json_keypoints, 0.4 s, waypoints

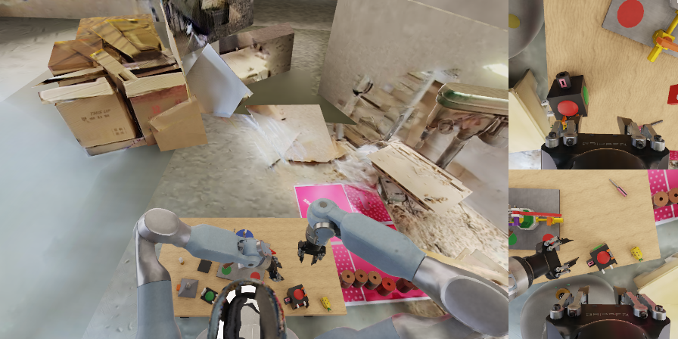R 318 -217 764, -5 0 -100, -21 -98 1, 35. L 363 -155 530, 6 -49 -87, 99 10 1, 52. Camera -59 1 1676, 68 -3 -74, -1 -100 2
{"right": {"points": [323.5, -218.0, 883.6, 323.4, -190.5, 763.6, 311.6, -244.5, 763.9]}, "left": {"points": [356.1, -95.4, 633.8, 398.5, -150.9, 529.9, 327.3, -158.4, 529.5]}}

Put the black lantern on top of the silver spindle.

{"right": {"points": [323.5, -218.2, 883.5, 323.3, -190.5, 763.5, 311.4, -244.8, 763.8]}, "left": {"points": [265.3, -109.5, 537.2, 316.4, -156.3, 433.1, 249.4, -177.6, 433.5]}}
